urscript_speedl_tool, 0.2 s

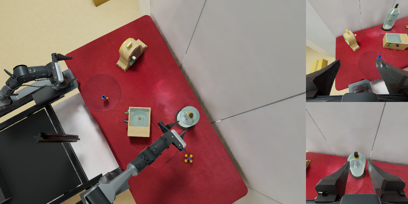R 131 1132 62, 69 43 58, 64 0 -77, 48. L -397 1133 349, 77 57 29, 26 13 -96, 100. Camera 1397, 0 99 16, 100 0 0

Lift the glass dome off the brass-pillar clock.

speedl(in_tool([-0.019, -0.010, 0.060, 0.03, 0.01, -0.03]), a=5) # right
rq_move(148) # right
speedl(in_tool([0.000, 0.000, 0.000, 0.00, 0.00, 0.00]), a=5) # left
rq_move(0) # left
